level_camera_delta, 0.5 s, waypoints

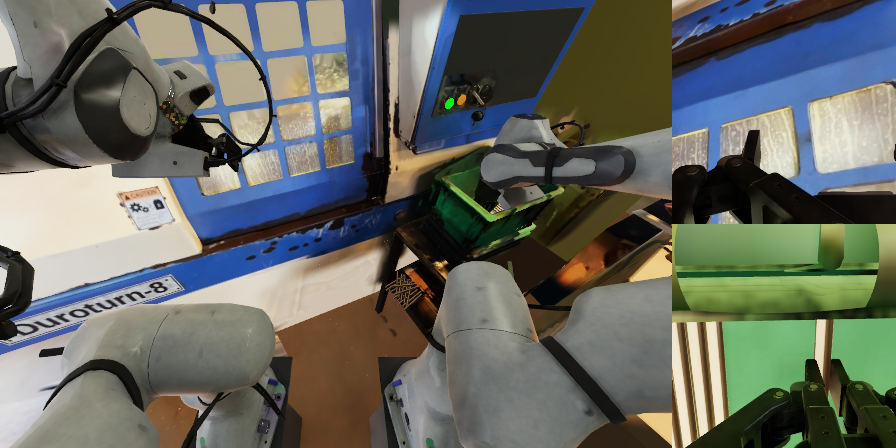R 450 578 557, 0 100 -5, -92 -2 -39, 11. L -265 302 457, 2 89 46, -100 2 0, 88. Camera 700, 0 72 69, 100 0 0

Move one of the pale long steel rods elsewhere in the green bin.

R501508511503499499510
